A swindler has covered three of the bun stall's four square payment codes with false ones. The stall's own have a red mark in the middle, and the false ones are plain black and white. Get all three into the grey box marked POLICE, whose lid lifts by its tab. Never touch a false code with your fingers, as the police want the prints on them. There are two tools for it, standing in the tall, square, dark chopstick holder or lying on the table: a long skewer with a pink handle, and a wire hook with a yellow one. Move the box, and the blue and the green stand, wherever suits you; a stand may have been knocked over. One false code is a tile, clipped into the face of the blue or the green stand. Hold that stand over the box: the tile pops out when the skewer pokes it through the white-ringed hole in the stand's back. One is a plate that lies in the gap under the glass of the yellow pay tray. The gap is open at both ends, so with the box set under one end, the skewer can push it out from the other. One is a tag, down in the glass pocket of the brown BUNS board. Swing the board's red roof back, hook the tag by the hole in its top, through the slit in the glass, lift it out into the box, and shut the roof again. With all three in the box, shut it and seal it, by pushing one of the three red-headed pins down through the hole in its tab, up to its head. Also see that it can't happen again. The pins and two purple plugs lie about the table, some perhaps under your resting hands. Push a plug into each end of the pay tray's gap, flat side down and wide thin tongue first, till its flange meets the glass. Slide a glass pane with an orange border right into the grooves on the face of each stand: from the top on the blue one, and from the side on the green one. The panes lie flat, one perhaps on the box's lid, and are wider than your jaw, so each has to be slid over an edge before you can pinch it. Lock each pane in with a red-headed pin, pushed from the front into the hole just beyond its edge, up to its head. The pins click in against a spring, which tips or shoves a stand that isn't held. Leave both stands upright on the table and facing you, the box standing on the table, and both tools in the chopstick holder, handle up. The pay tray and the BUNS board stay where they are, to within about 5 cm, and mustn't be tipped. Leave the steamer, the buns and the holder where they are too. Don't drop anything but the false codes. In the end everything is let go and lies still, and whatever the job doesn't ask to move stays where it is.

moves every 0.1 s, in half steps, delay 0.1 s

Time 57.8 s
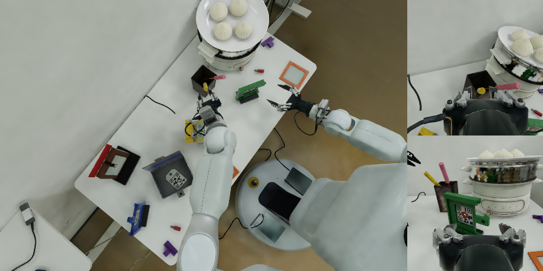C581 R575768344423533555560508580091e703714252 L500739334483559579590476537037e494656195

R464468482489502489460 L493512467498498502506
R440442476489502491460 L490518455498498502505
R438442480489502489475 L490520453
R434438480489502491487 L492520455498500502500
